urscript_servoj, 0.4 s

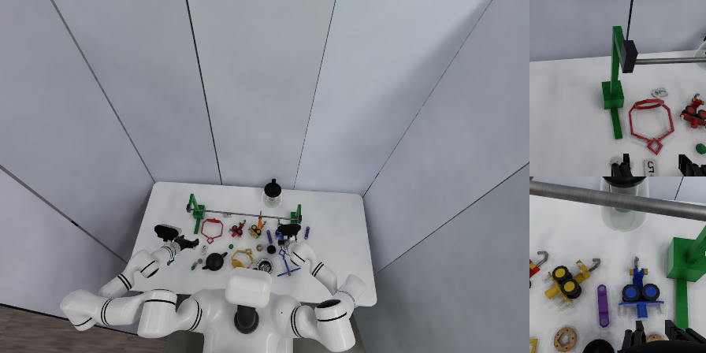R joints 26 106 -129 -89 15 62 46, 402 -144 64, 49 10 -86, 19 -98 -1, 29. L joints 4 -64 118 120 -37 -40 -37, 338 296 166, 59 -17 -79, -20 -98 7, 58. Camera -103 -35 1409, 54 1 -84, 6 -100 3
servoj([0.4625, 1.8495, -2.2437, -1.5447, 0.2592, 1.0754, 0.8116]) # right
rq_move(127) # right
servoj([0.0741, -1.1171, 2.0630, 2.0947, -0.6518, -0.7061, -0.6414]) # left
rq_move(0) # left

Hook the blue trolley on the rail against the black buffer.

servoj([0.4902, 1.8800, -2.2497, -1.4803, 0.2457, 1.0505, 0.8098]) # right
rq_move(132) # right
